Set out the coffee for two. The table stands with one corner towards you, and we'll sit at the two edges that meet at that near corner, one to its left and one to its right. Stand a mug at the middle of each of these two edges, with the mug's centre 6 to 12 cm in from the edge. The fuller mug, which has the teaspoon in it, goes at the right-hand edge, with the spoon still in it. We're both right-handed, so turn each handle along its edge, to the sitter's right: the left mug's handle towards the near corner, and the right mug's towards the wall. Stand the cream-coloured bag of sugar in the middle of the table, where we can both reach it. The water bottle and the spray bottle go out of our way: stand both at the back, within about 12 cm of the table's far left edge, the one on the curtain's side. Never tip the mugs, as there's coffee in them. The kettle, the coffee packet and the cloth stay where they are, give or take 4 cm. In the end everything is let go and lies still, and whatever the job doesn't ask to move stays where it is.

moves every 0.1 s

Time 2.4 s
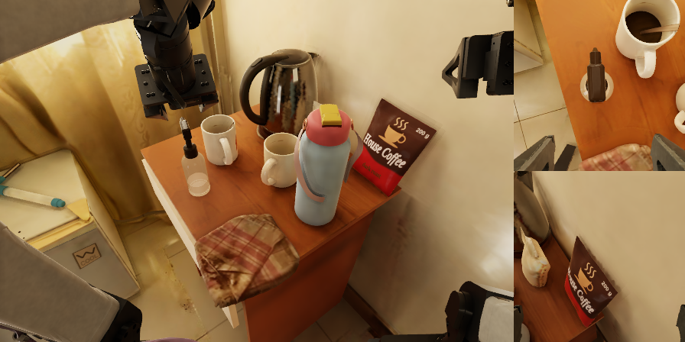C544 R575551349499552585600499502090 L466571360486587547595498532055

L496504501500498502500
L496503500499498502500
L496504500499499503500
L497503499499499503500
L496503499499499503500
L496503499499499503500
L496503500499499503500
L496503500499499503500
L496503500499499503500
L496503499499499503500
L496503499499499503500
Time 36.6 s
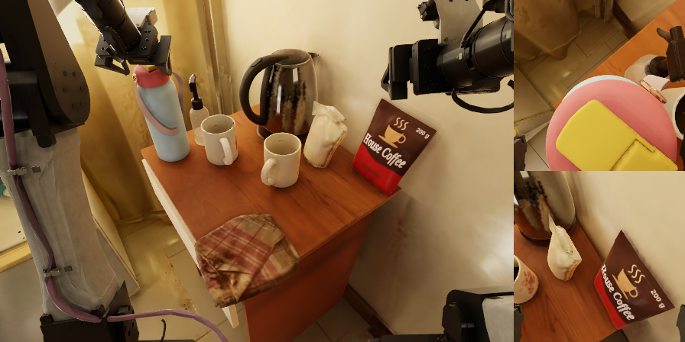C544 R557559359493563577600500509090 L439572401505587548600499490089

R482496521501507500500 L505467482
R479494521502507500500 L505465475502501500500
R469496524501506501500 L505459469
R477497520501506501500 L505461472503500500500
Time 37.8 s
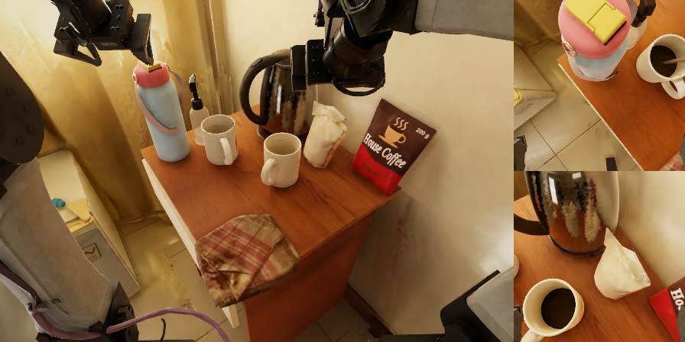C544 R527566376497570571600500504090 L440555375503588548600499494089

R476506511498506500500 L502486460499498500500
R475507509498507499500 L502490460
R466507512498506499500 L502494455497498500500
R473507509498505499500 L502492463
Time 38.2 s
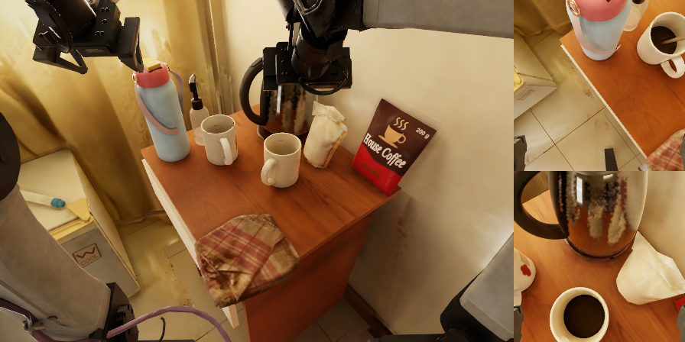C544 R516569380498572569600501502090 L439553364502588547600499497089

R476509508497506499500 L503492467
R475510508497506498500 L502495468499499500500
R466511510497505498500 L502498465
R474512505498504498500 L502495471
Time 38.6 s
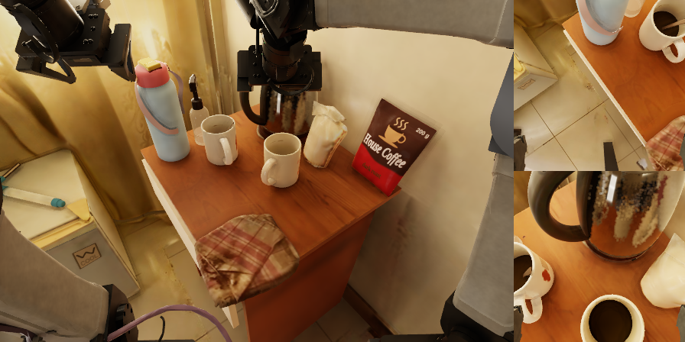C544 R505573384499574567600502500090 L439553356501588547600499499089

R476514504497505498500 L503495474
R475513504498506497500 L503496476
R467513508498505498500 L503499474499501500500
R474514504498504497500 L503497478
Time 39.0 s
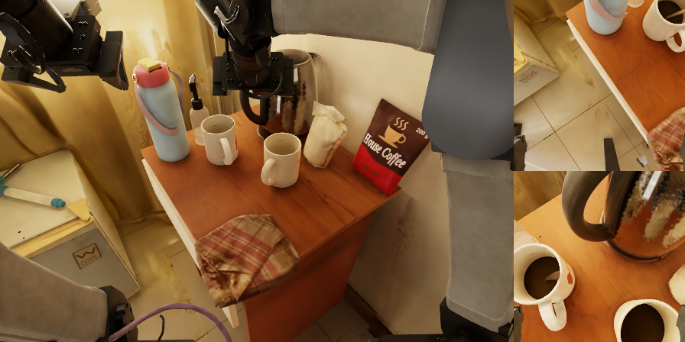C544 R494577386500576565600503498090 L438553350500588547600500501089

R477517502498504497500 L504498483
R477518503498505496500 L505500487
R472517505499504497500 L505502489
R470521504499504497500 L505499492
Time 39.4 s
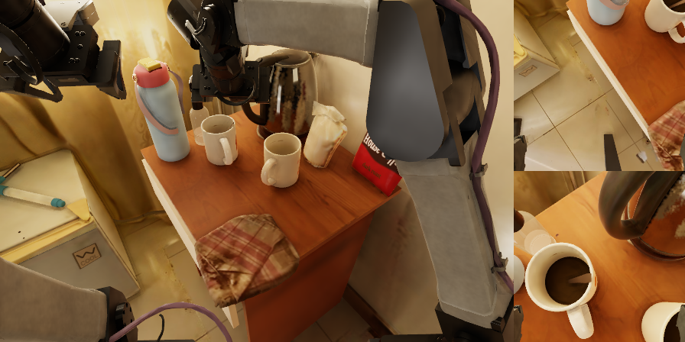C544 R484582388500577564600503496090 L438555347499589545600500502089

R476522501498503496500 L505495495
R482519501499503496500 L505493496502503500500
R492513500499503496500 L505493497502502500500
R495511500500503496500 L505493497502502500500
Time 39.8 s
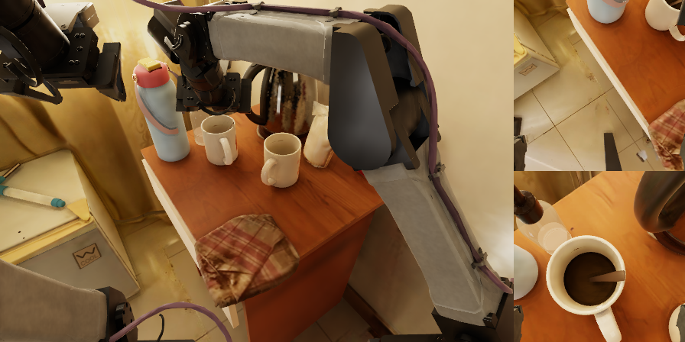C544 R476587389501578563600503495090 L438556347499589545600500502089

R495509501500503496500 L505493497502502500500
R493510501501502496500 L505493497502502500500
R494513500500502495500 L505492497502502500500
R496513498500502495500 L504493497
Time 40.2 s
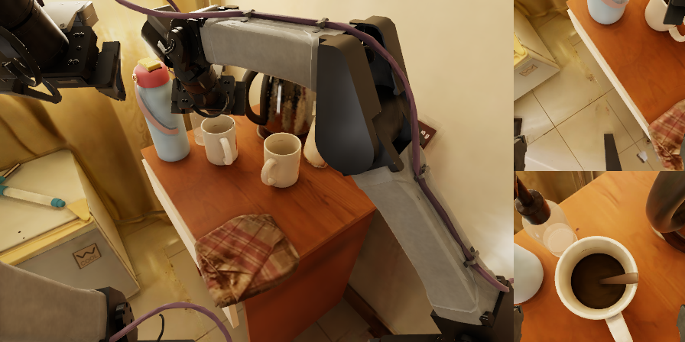C544 R473589390501578563600503495090 L438555346499589546600500502089

R498512500500502495500 L503494497
R499511500500502496500 L503495498
R500511501500502496500 L503496498
R501510500501502496500 L503496498
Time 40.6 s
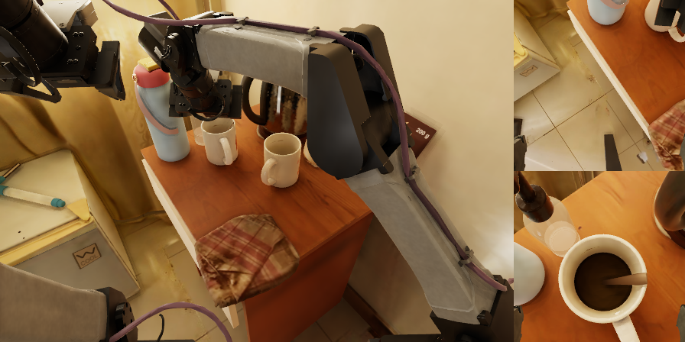C544 R472591391501578563600503494090 L438555346499589546600500502089

R501508499501501496500 L503496498
R502506499501501496500 L504496498
R502506499501501496500 L504496498
R502506499501501496500 L503496498
R502506499501501496500 L503496498
R502506499501501496500 L503497499
R502506499501501496500 L503497499
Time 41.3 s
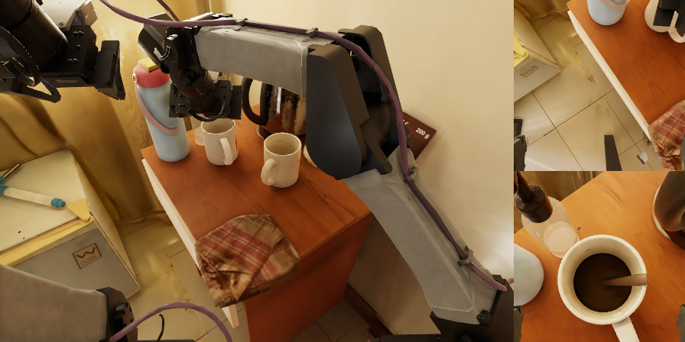C544 R472591391502577563600502494090 L438555346499589546600500502089

R501507499500501497500 L503496499
R501507499500501497500 L503497499
R502506499 L503497499
R502502500 L503497499
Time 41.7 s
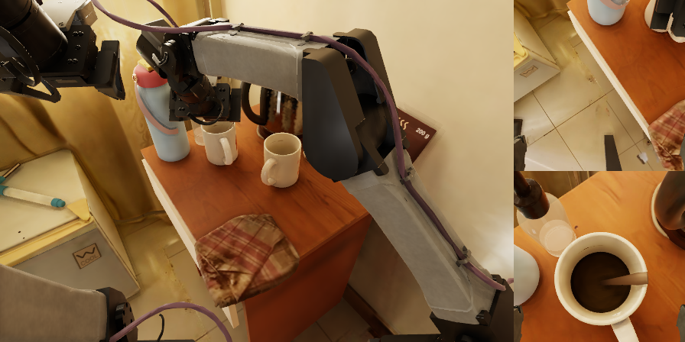C544 R472593391504577564600500494090 L438555346499589546600500502089

L503497499
L503497498
L503497499
L502497499
L502496499
L502496499
L501496499
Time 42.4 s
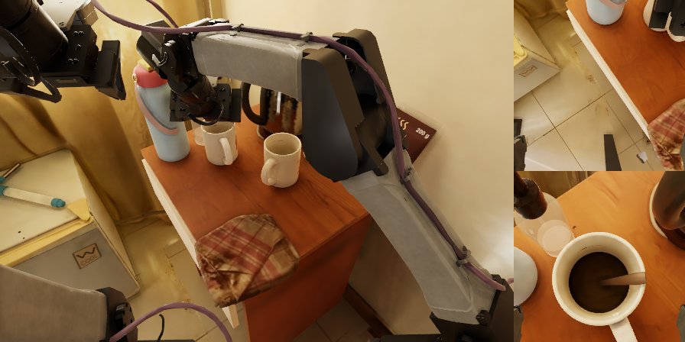C544 R472593391505577564600499493090 L438555346500589546600500501089

L501497499
L501497499
R499498500 L501497499
L501497499
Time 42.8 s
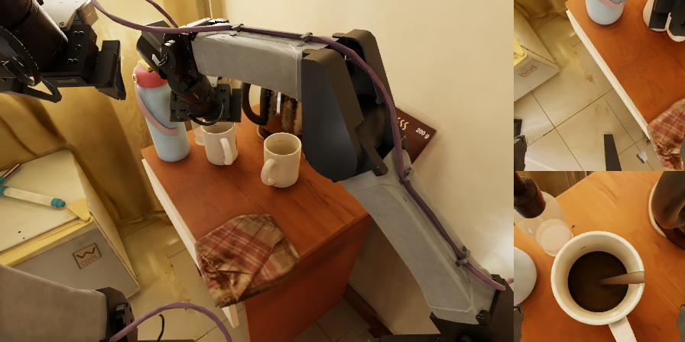C544 R472593391505577563600499493090 L438555346500589546600500501089

L501497499
L501497500
L501498500
hold
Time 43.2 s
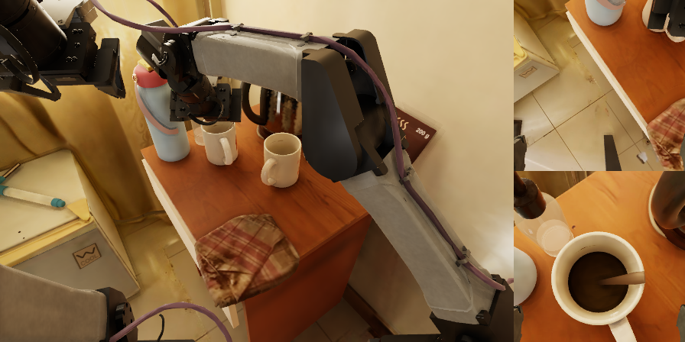C544 R472593391505577563600499493090 L438554346500589546600500501089

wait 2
R499506504
R499512507
R499523513
R499528517
R500525515
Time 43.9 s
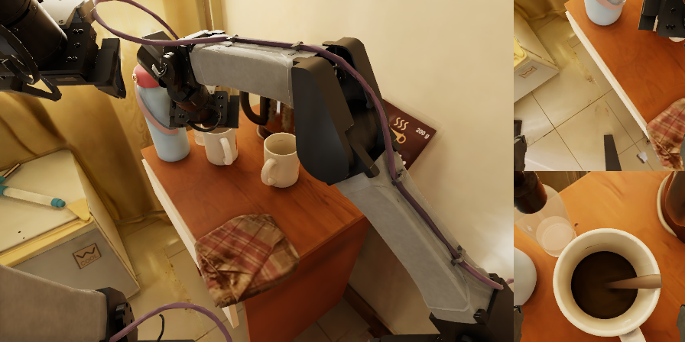C544 R471598392505577564600499493090 L438554346500589546600500501089

R502524514
R504522514
R504518513
R504519512
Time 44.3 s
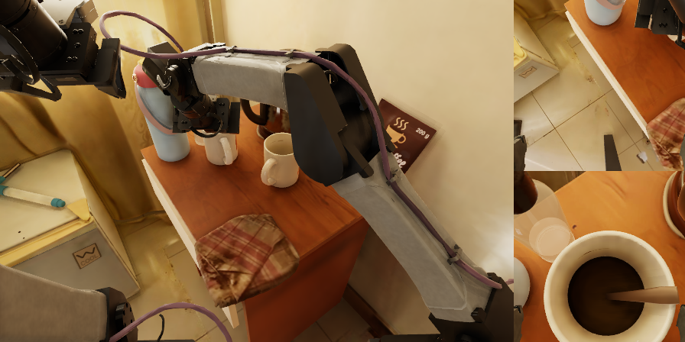C544 R471603395506577564600499493090 L438554346500589546600500501089

R503519510
R502519509
R502519508
R502516506
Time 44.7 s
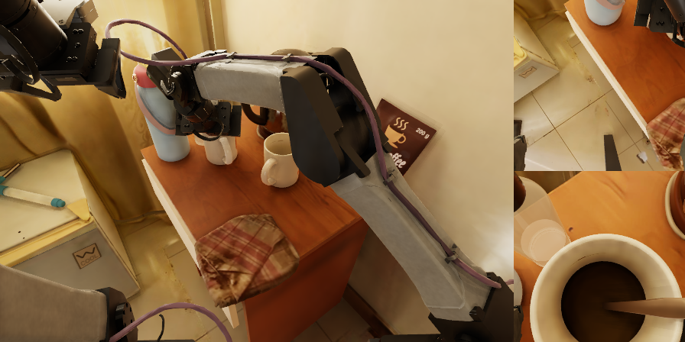C544 R471606397506576565600499492090 L438554346500589546600500501089

R502515506
R502515506
R502516507498498501500
R502515505497498501500
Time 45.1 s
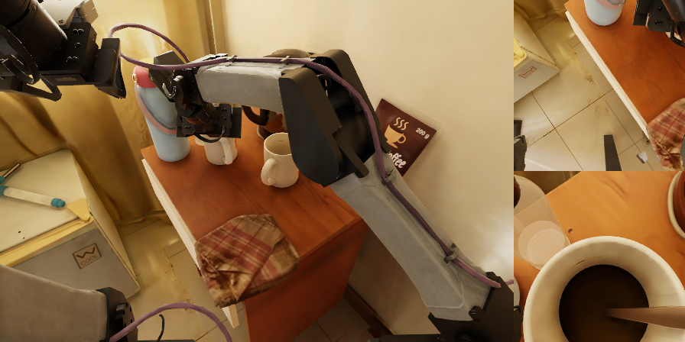C544 R471608398506576565600499492090 L438554346500589546600500501089

R502513504497498501500
R502510503
R502507503
R502506503
R502506503
R502506503
R502506503
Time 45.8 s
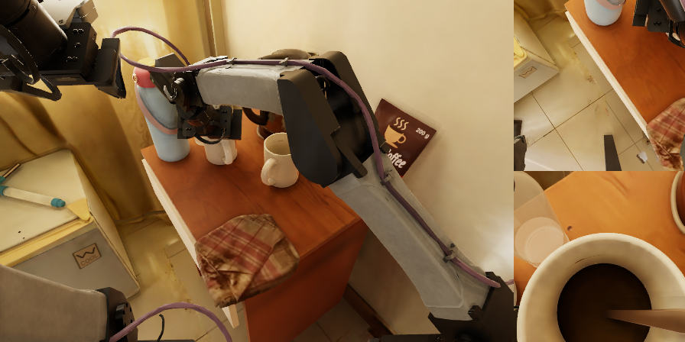C544 R471609398506577564600499493090 L438554346500589546600500501089

R502506503
R502506502
R502506501
R501503500
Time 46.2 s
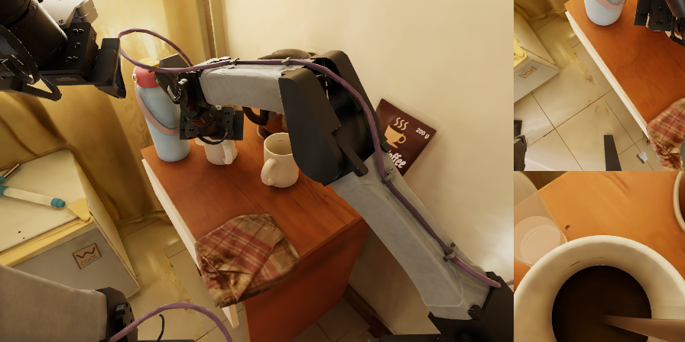C544 R472610399505577563600499493090 L438554346500589546600500501089

hold
hold
hold
R500501500500500500460
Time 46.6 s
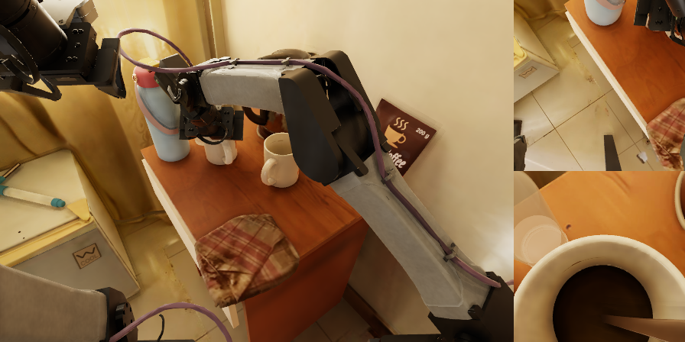C544 R472611399504578563600500494085 L438554346500589546600500501089

R500501500500500500460
R500501500500500500460
R500501500500500500460
R500501499500500500460
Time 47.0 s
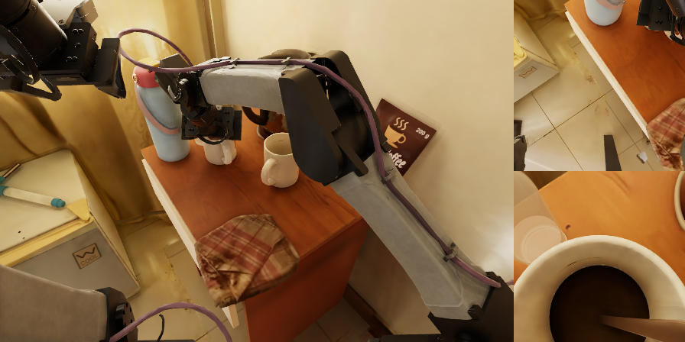C544 R472611399504578563600500494081 L438554346500589546600500501089

R500501499
R500500500
R499483502503501501490
R499465504505501502490
R498446497507497503490
R496429489509492504490
R496420476509485504490
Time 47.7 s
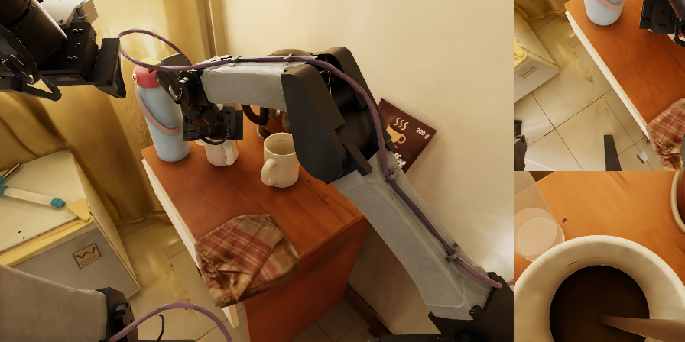C544 R474610396505579561600496498081 L438554346500589546600500501089

R496421482510487506490
R488424493512491509490
R483421490514488511490
R488423478513482511490
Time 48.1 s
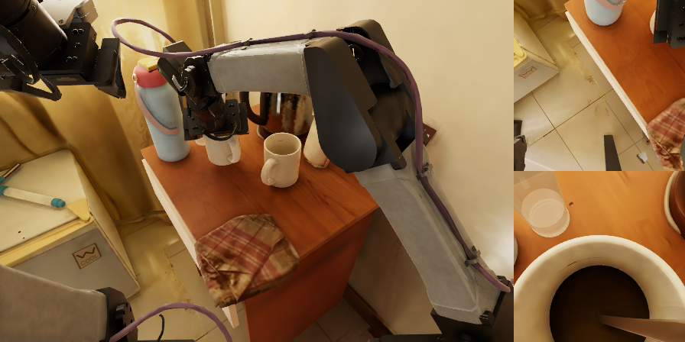C544 R475603389498581559599495510081 L438554346500589546600500501089

R491428479511484510490
R487428491513489511490
R484423492514486513490
R489430486513485512490
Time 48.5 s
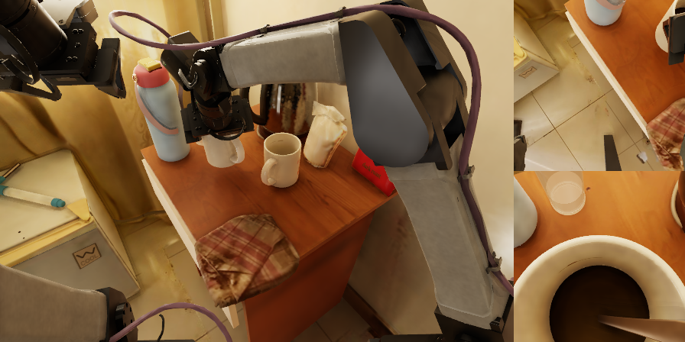C544 R476598382490581558597496524081 L438554346500589546600500501089

R494432479511483510490
R493429482512484511490
R490430486513484513490
R491433486513484513490
